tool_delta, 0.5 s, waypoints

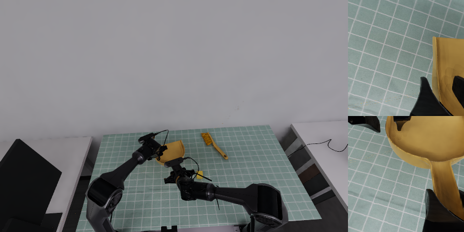R -7 806 349, -19 77 61, 95 -1 30, 28. L -129 826 459, -7 94 32, 93 -6 37, 35. Camera 972, -2 74 67, 100 3 0

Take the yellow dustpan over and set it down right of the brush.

R500500500500500500472 L514459429501506487501
